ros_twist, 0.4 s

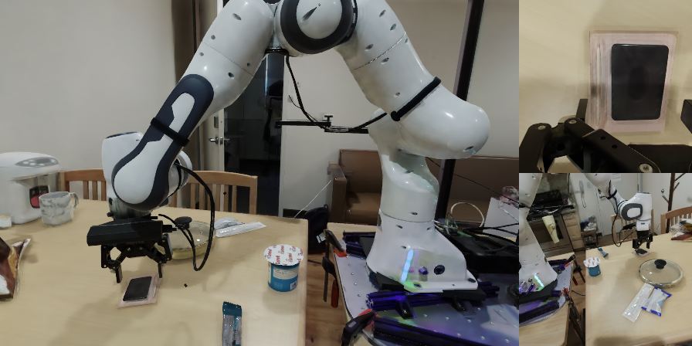R 611 107 23, -2 -2 -100, 93 35 -3, 88. Camera 252 618 420, 14 -96 -23, -99 -15 2

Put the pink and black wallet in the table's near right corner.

twist: {linear: {x: 0.000, y: 0.000, z: 0.000}, angular: {x: 0.00, y: 0.00, z: 0.00}}
gripper: {position: 0.087}
